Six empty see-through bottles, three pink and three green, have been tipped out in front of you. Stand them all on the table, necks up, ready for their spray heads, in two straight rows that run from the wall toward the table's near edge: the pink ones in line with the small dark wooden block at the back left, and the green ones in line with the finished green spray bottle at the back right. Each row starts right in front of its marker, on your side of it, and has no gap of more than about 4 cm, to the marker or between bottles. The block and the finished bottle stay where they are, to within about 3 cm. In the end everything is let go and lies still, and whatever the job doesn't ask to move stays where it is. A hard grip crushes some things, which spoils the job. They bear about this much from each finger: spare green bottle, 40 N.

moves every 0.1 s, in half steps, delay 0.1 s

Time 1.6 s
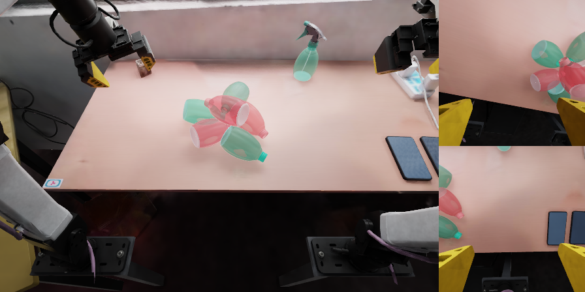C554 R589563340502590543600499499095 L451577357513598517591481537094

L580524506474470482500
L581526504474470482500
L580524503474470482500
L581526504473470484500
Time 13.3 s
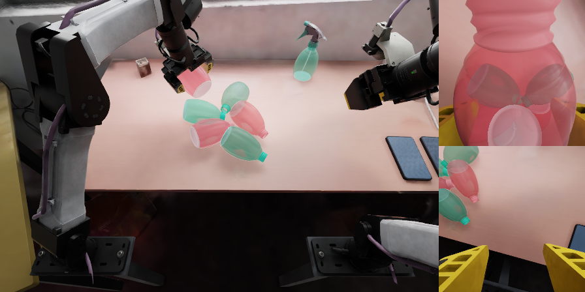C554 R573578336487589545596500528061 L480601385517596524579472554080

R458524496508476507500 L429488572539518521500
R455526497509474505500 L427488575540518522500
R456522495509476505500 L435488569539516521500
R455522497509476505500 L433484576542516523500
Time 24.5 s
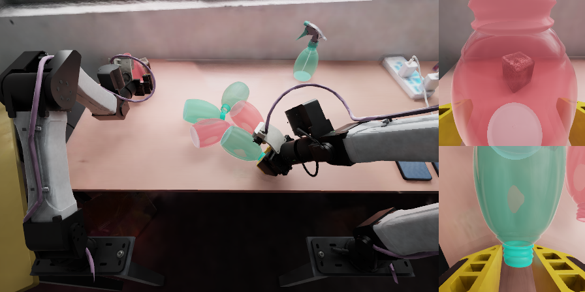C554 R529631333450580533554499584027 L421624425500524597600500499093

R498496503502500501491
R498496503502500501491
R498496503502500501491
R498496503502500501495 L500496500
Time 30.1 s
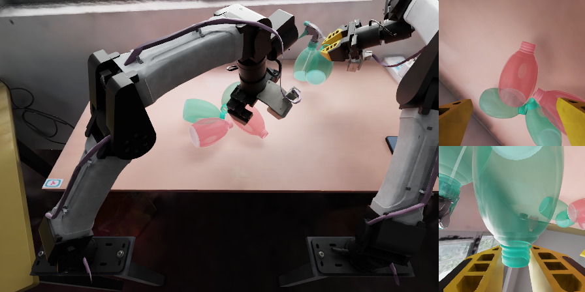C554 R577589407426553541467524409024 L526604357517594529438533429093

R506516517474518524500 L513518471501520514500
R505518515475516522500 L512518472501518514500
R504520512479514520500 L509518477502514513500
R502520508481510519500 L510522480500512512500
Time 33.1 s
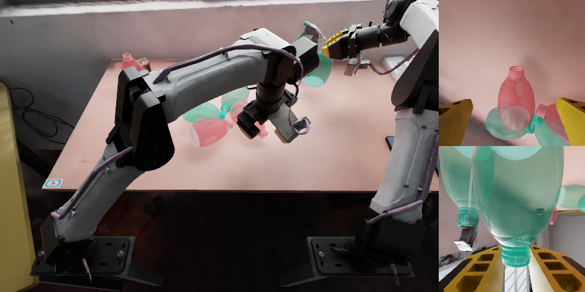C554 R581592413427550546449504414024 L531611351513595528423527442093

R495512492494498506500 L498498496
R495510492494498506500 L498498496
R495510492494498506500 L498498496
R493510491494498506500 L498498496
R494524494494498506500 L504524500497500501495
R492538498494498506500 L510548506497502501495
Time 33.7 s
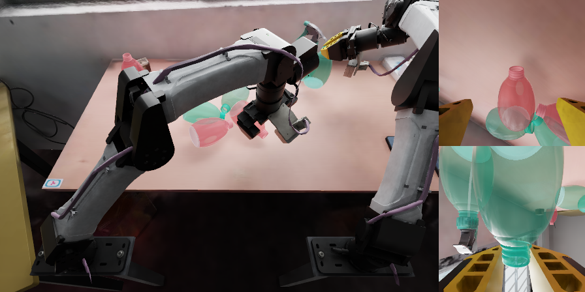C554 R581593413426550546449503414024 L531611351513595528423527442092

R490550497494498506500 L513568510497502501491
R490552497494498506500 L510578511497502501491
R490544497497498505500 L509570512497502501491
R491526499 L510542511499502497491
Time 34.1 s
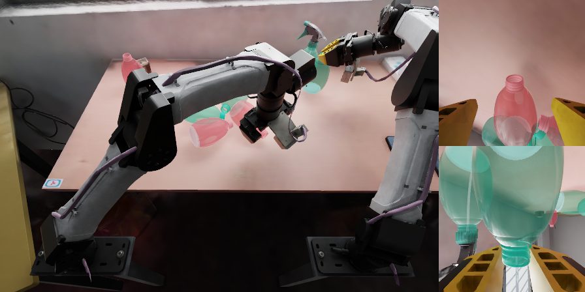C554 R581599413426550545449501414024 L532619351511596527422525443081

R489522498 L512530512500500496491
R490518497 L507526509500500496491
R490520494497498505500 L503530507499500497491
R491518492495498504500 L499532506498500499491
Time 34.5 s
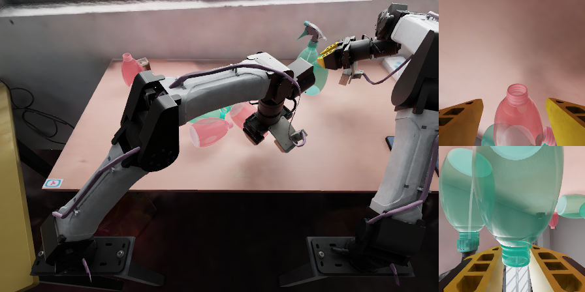C554 R581602414427550546449503414024 L534623352513595528422527444068

R489516491495498504500 L500528507498500499494
R489518491495496504500 L502526508
R489520491495496504500 L499530509
R489520491495496504500 L496530507
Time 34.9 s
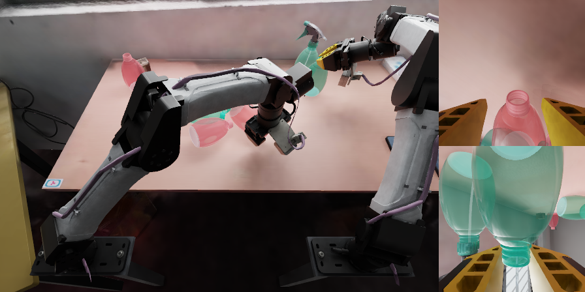C554 R581603414427550546448503414024 L534626353513595528422528444060

R489520491495498504500 L494524506
R489520491495498504500 L492518505
R489518491495498504500 L493514503
R489516491493498503500 L493516503
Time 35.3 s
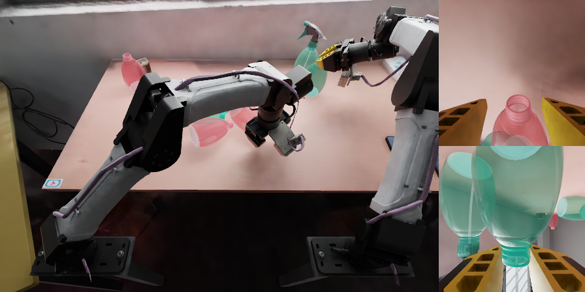C554 R581603414426549546449503414024 L535628353513595528422528444060

R490516489493498503500 L493512503
R488516488493498503500 L495510501
R490516489493498503500 L496510500
R490516489493498503500 L496510500
R488516488493498503500 L496508500
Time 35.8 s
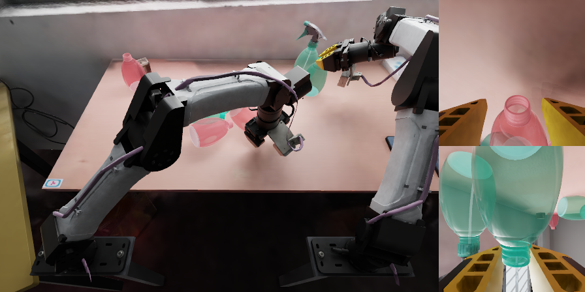C554 R581603414426549546449503414024 L534629354513595528422527444060

R488516488493498503500 L496508500
R490516489493498503500 L496508500
R488516488493498503500 L496506500
R488516488493498503500 L496506500
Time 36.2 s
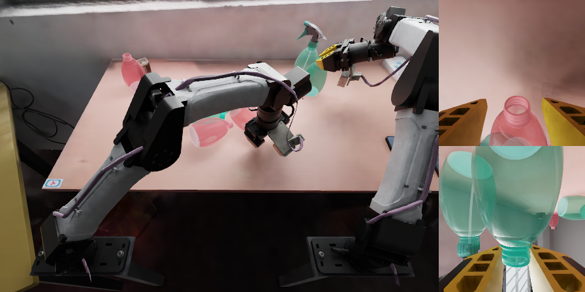C554 R581603414426549546449503414024 L534629354513595528422527444060

R488516488493498503500 L496506500
R488516488493498503500 L496506500
R488516488493498503500 L496506500
R491514488492498502500 L497506501
R491514488493498500500 L498506499
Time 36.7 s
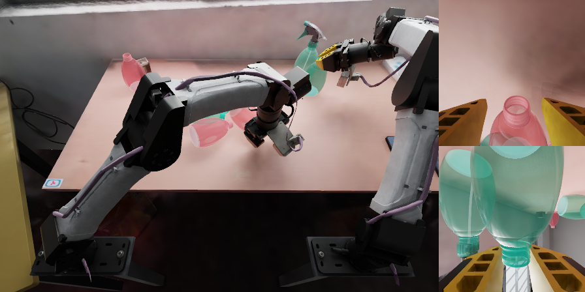C554 R581603414425548546449503414024 L534629354513595528422527444060

R491516488493498500500 L498506499
R491516488493498500500 L498506499
R491516488491498499500 L498506499
R491516488491498499500 L498506499
R491516488493498500500 L498506499
R491514488493498500500 L498504499
R491516488491498499500
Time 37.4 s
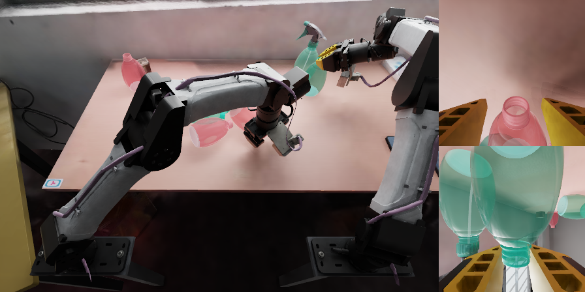C554 R581603414425548546449503414024 L534629354513595527422527443060

R491516488491498499500
R491516488493498500500
R491514488493498500540 L498502499500500500495
R491516488491498499540 L498502499500500500495
R493516489491498499540 L498500499500500500491
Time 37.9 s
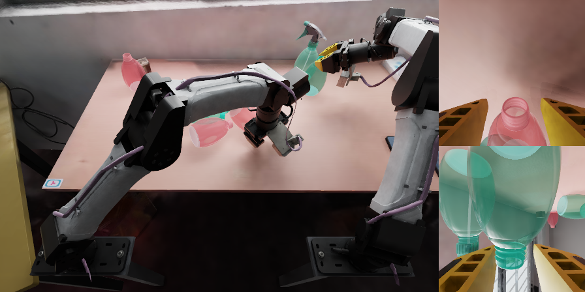C554 R581603414425548546449503414051 L534630354513595527422526443057

R492512490493498500531 L502494501500500500491
R492512493496498500523 L503492502501500498491
R494510494497498498508 L503492502501500498491
R494510494 L503490502501500498491
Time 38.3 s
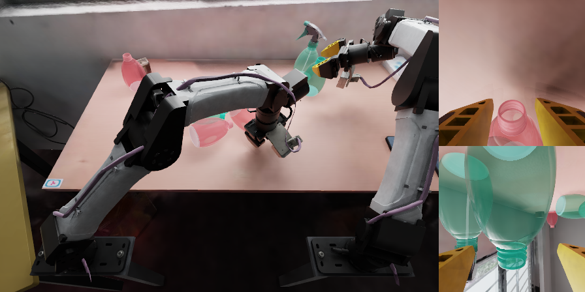C554 R580604413425548545449501414093 L533631353512596526422526443043

R494510494 L503490502501500498491
R494512494 L503490502501500498491
R494512494 L503490502501500498491
R494510494 L503490502501500498491
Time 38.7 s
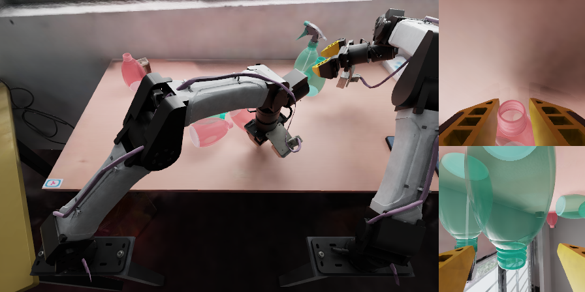C554 R580604413425548545449501414093 L533631353512596526422526443031

R494510494 L503490502501500498491
R494510494 L503490502501500498491
R494510494 L503492502501500498491
R494510494 L502496501501500498491
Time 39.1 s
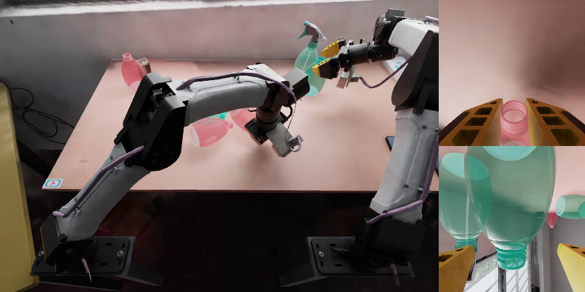C554 R580604413425548545449501414093 L534630353513596526422526443024

R493510496 L501498503500500500495
R494510494 L499498502500500500495
R500492493498498496500 L504476498500496496495
R506472490500498493500 L507456492501494494506
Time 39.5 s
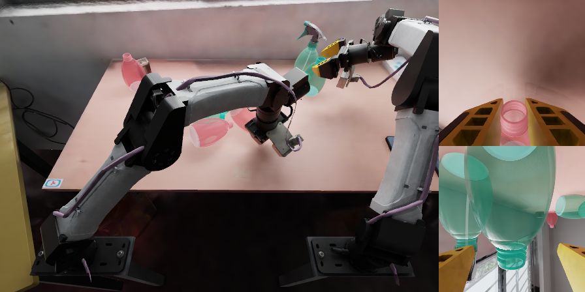C554 R580604413425548545449501414093 L534630353513596526422526443024

R503444490506494483500 L508422486498486485500
R500422493512492472500 L511392481497478475500
R486420492515488463500 L501372482492470467500
R469432486514486457500 L494348487491464460500
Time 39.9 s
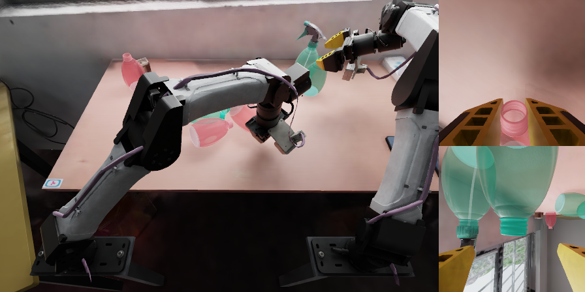C554 R581595413428552546451509413093 L534626352515596524426527438024

R453452481509484454500 L478346501490462454500
R448460478510482452500 L461364511486460457500
R465466481508488463500 L464408513489468468500
R470470480508488463500 L464426521489472468500
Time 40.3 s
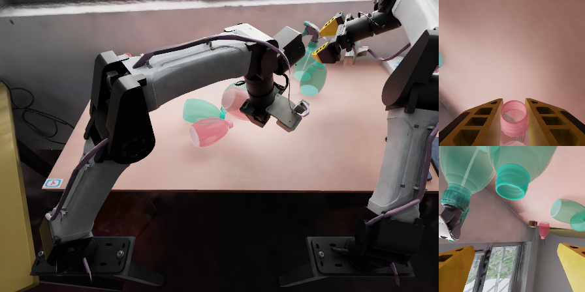C554 R573589412435562543462522410093 L530607353527593523443535426024

R470468480509488461500 L463434522489474468500
R472460481513488463500 L463434520491478469500
R463462480513486463500 L457418533494476464500
R458468477511486462500 L454412538498476461500
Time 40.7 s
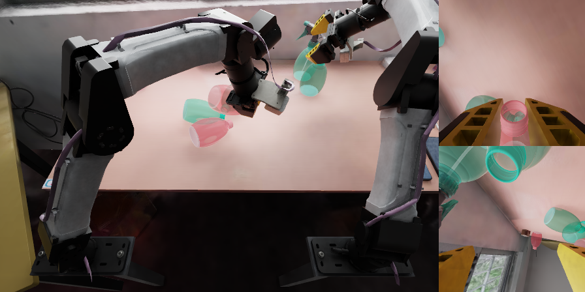C554 R566589410443572539474529408093 L522602358534592520459534416024

R464468478511486462500 L454416533498476461500
R464466478514484462500 L451422536498476461500
R464466478514484462500 L450428537499478460500
R467468478513484463500 L452432534499478462500
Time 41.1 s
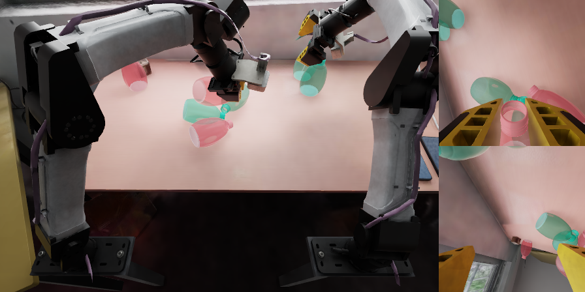C554 R559589408450579536485533407093 L512595364543588521473535410024

R465470477511484462500 L448434536502478462500
R465472477512484461500 L447432538503478460500
R469476477513484463500 L450436533505480461500
R467486473511484462500 L446436535509480458500
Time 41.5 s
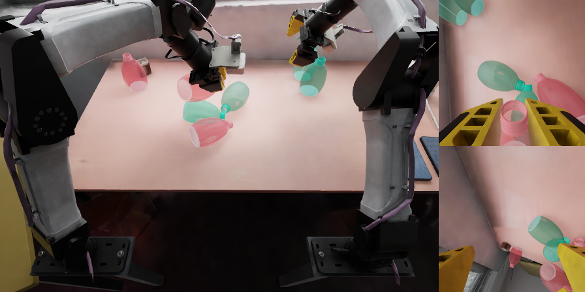C554 R551589406459585534500537407093 L501592371551583524490534407024

R467486473509482461500 L446438535510478457500
R473484479510484464500 L451440531510482460500
R470484480513482463500 L451438536513480459500
R468494479509482461500 L448440536514480457500
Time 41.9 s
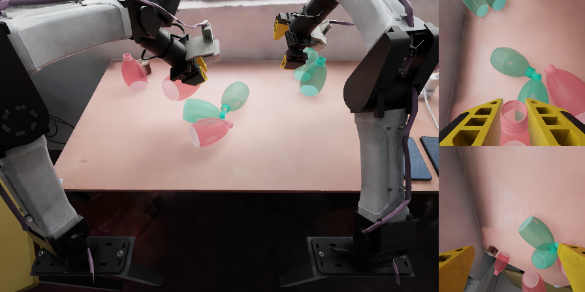C554 R543589402469589532515538409093 L490590377559575531507533406024

R475498480507484465500 L454444531514482462500
R471496478508482463500 L448444532515480460500
R470500480509482461500 L445444533518480459500
R477502484510484464500 L451448524516484461500
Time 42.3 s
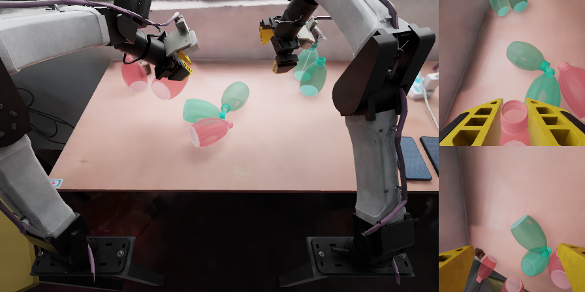C554 R535591398479592531529537412093 L479589383564566539523532408024

R474506482508482463500 L444446527518482462500
R475512480508482460500 L444444527520482459500
R481510484508484463500 L450446521520484463500
R478516482507484462500 L443446522523484462500
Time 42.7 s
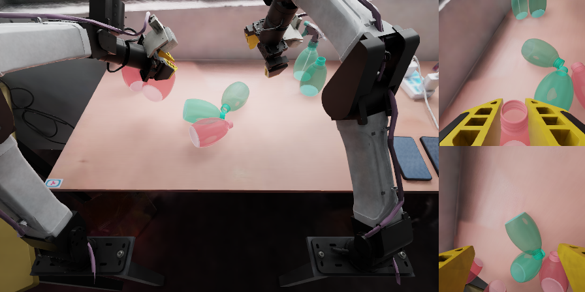C554 R528592395488594533543535417093 L467589387568555548539528412024

R476522481508482460500 L440444522524484461500
R481522484507484462500 L445444518523486465500
R478528482508482460500 L439446520524484463500
R476522486509482461500 L438444519524486463500
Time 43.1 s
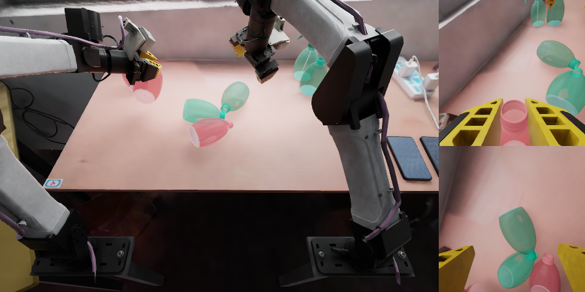C554 R521595391498594535556530423093 L455590391569544557553523419024

R482524487508484463500 L443450513523488465500
R478520487511482462500 L436452513523488465500
R476530486513480459500 L435460515523488465500
R484530488511484462500 L446470512519490469500
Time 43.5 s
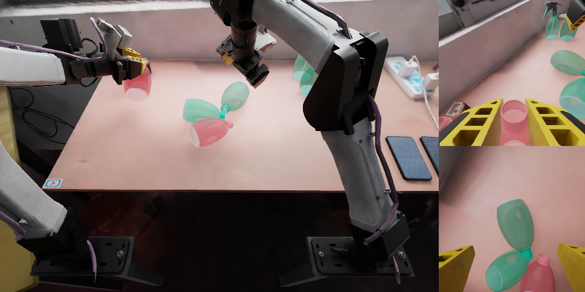C554 R514598387507592538568523430093 L444588394569529567565518426024

R478524487514482462500 L442482512517490468500
R480512490517482464500 L445484509516492470500
R486514492516484465500 L450482505516494473500
R490518489515484467500 L457484502514496476500
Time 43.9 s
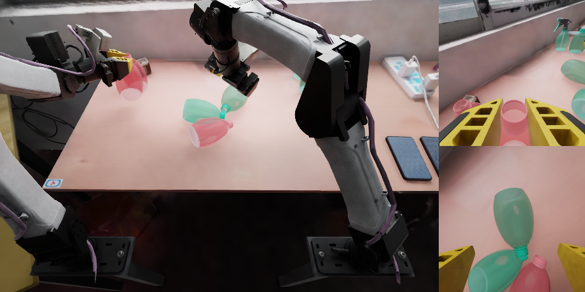C554 R508603383516589542578514439093 L432589397566517573572510432024

R494512494516486470500 L468482499515498479500
R498504499516488473500 L474484496515498483500
R497490501518490478500 L478488494513498487500
R501484505516494484500 L488484493511498490500
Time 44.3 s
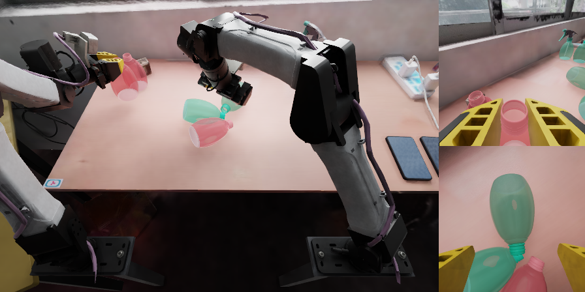C554 R505609380523586546584506446093 L425590398565508575575503434024

R507488504514494485500 L492486493510500492500
R509486505514496485500 L495490492510500492500
R507488504514494485500 L492498493509498493500
R503486502514494485500 L490502494507498492500
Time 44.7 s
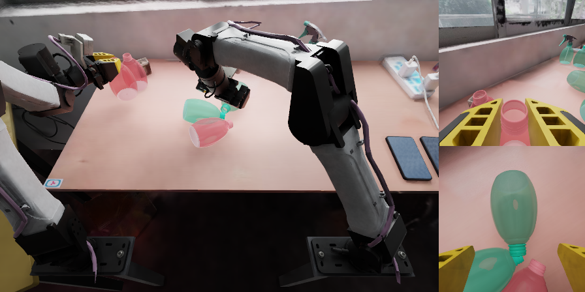C554 R505612379526584548586503449093 L424590399565505576576502435024

R502488501513494487500 L492502493507498492500
R505484503512496488500 L495496492508498495500
R509480505512498491500 L498492492507498497500
R510476506512498491500 L501488491508498498500
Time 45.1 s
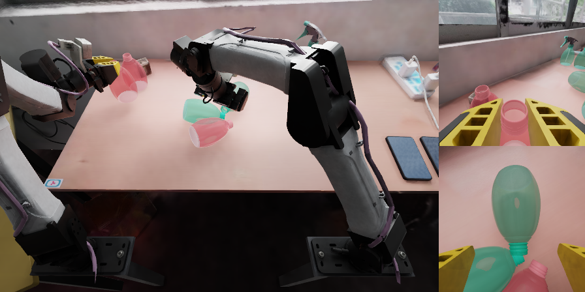C554 R503614379527582550587501451093 L422592399565503576576499435024

R510474506511500493500 L501486491507498500500
R509468505511500493500 L501488491507498500500
R509468505510500495500 L501492491
R509468505510500495500 L501492491
